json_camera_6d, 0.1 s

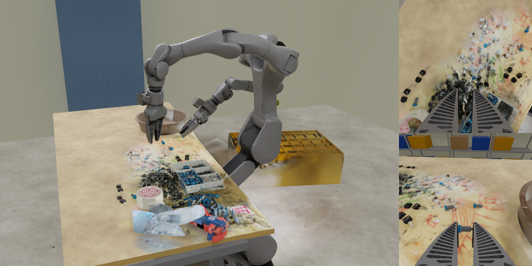R -91 1 2176, -70 71 -8, -42 -31 85, 32. L -206 27 1746, -8 88 47, 63 -32 70, 29. Camera 808, 0 -94 -34
{"right": {"position": [-0.091, 0.001, 2.176], "rotation": [-0.582, -0.628, -0.517, -0.422, -0.310, 0.852], "gripper": 0.032}, "left": {"position": [-0.206, 0.027, 1.746], "rotation": [-0.768, -0.359, 0.530, 0.635, -0.320, 0.703], "gripper": 0.029}}

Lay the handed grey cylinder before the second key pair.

{"right": {"position": [-0.089, 0.002, 2.176], "rotation": [-0.584, -0.626, -0.516, -0.421, -0.309, 0.853], "gripper": 0.023}, "left": {"position": [-0.206, 0.028, 1.746], "rotation": [-0.768, -0.359, 0.530, 0.635, -0.319, 0.703], "gripper": 0.030}}
